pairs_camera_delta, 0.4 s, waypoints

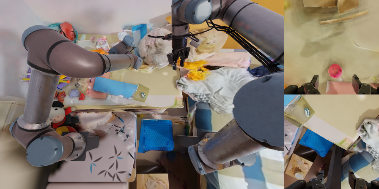R 210 -162 654, 17 76 63, 86 -42 28, 50. L -223 -274 1019, -45 29 85, 0 95 -32, 67. Camera 942, 1 -32 -95

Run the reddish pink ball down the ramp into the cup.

R: position x=+1 y=+0 z=+0 rotation rx=-0.1 ry=-0.1 rz=+0.1 grip=+1 | L: position x=+0 y=+1 z=+2 rotation rx=+0.1 ry=+0.8 rz=-0.1 grip=-1
